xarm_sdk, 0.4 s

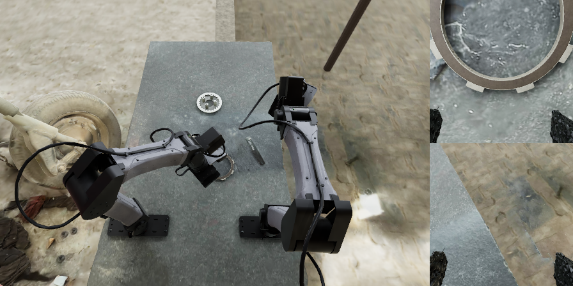R 331 -290 203, 58 -38 -72, -55 -84 0, 84. L 180 5 40, 9 -13 -99, -76 -65 1, 83. Camera -129 -41 842, 47 1 -88, 1 -100 0
right.set_servo_cartesian([330.9, -290.1, 203.1, 180.0, -44.2, -33.2])
right.set_gripper_position(759)
left.set_servo_cartesian([180.2, 5.3, 40.4, 179.1, -9.0, -49.1])
left.set_gripper_position(751)

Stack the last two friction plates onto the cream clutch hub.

right.set_servo_cartesian([331.0, -289.9, 203.1, 180.1, -44.3, -33.2])
right.set_gripper_position(762)
left.set_servo_cartesian([179.7, 4.5, 42.5, 180.1, -7.7, -49.8])
left.set_gripper_position(757)
